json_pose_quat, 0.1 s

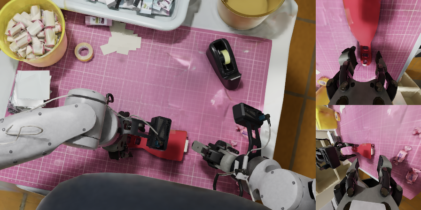R 295 -72 80, 27 64 -73, 3 -76 -65, 55. L 277 94 25, 2 -31 -95, -100 -6 0, 53. Camera 190 8 1052, 18 4 -98, 23 -97 0
{"right": {"position": [0.295, -0.072, 0.080], "rotation": [0.347, -0.928, 0.031, -0.131], "gripper": 0.055}, "left": {"position": [0.277, 0.094, 0.025], "rotation": [0.109, 0.720, -0.676, 0.113], "gripper": 0.053}}

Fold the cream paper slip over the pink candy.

{"right": {"position": [0.296, -0.096, 0.097], "rotation": [0.323, -0.935, 0.029, -0.144], "gripper": 0.056}, "left": {"position": [0.279, 0.098, 0.046], "rotation": [0.107, 0.721, -0.675, 0.116], "gripper": 0.055}}
